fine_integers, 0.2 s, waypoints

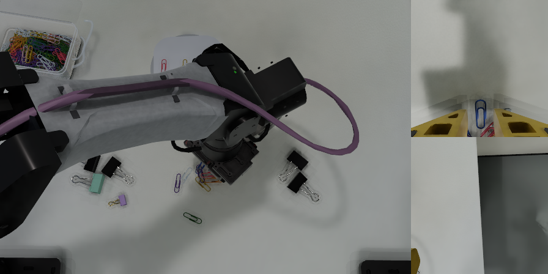R 277 -359 314, 46 -1 -89, 1 -100 1, 94. L 182 -13 19, -1 1 -100, -71 -71 0, 18. Camera -3 -3 695, 31 2 -95, 1 -100 -1
27677,-35852,31435,30451,112,7417,9425,18209,-1292,1896,-28968,12005,155,1825

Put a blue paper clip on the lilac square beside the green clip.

27674,-35838,31438,30455,114,7418,9440,18312,-1449,1116,-28919,11970,227,1704
